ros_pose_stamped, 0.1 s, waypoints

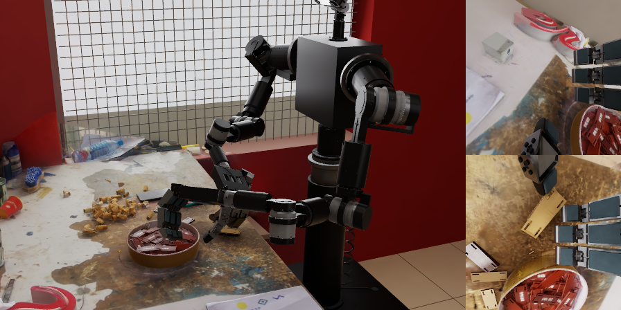R 378 134 55, 24 -24 -94, -62 -78 4, 24, tips -112 -67 130, -104 -105 128, -73 -114 126, -49 -132 119. L 580 375 150, 25 32 -92, 96 -21 18, 58, tips -112 60 135, -120 128 137, -94 145 136, -70 163 128. Camera 938 1678 887, -32 -88 -34, -94 34 0
right_pose: {position: {x: 0.3781, y: 0.1340, z: 0.0551}, orientation: {x: 0.931, y: -0.323, z: 0.153, w: 0.073}}
right_gripper: {position: 0.0241}
right_thumb: {thumb_x: -0.1121, thumb_y: -0.0665, thumb_z: 0.1297}
right_index: {index_x: -0.1038, index_y: -0.1051, index_z: 0.1280}
right_middle: {middle_x: -0.0726, middle_y: -0.1141, middle_z: 0.1255}
right_ring: {ring_x: -0.0493, ring_y: -0.1316, ring_z: 0.1187}
left_pose: {position: {x: 0.5804, y: 0.3747, z: 0.1501}, orientation: {x: -0.752, y: -0.627, z: -0.200, w: 0.044}}
left_gripper: {position: 0.0581}
left_thumb: {thumb_x: -0.1117, thumb_y: 0.0603, thumb_z: 0.1347}
left_index: {index_x: -0.1204, index_y: 0.1278, index_z: 0.1369}
left_middle: {middle_x: -0.0940, middle_y: 0.1447, middle_z: 0.1358}
left_ring: {ring_x: -0.0703, ring_y: 0.1634, ring_z: 0.1278}

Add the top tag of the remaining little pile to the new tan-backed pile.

right_pose: {position: {x: 0.3877, y: 0.1263, z: 0.0551}, orientation: {x: 0.935, y: -0.311, z: 0.154, w: 0.072}}
right_gripper: {position: 0.0229}
right_thumb: {thumb_x: -0.1123, thumb_y: -0.0665, thumb_z: 0.1297}
right_middle: {middle_x: -0.0723, middle_y: -0.1138, middle_z: 0.1254}
right_ring: {ring_x: -0.0491, ring_y: -0.1314, ring_z: 0.1186}
left_pose: {position: {x: 0.5806, y: 0.3748, z: 0.1503}, orientation: {x: -0.753, y: -0.626, z: -0.197, w: 0.044}}
left_gripper: {position: 0.0574}
left_thumb: {thumb_x: -0.1124, thumb_y: 0.0611, thumb_z: 0.1340}
left_index: {index_x: -0.1203, index_y: 0.1277, index_z: 0.1369}
left_middle: {middle_x: -0.0941, middle_y: 0.1448, middle_z: 0.1358}
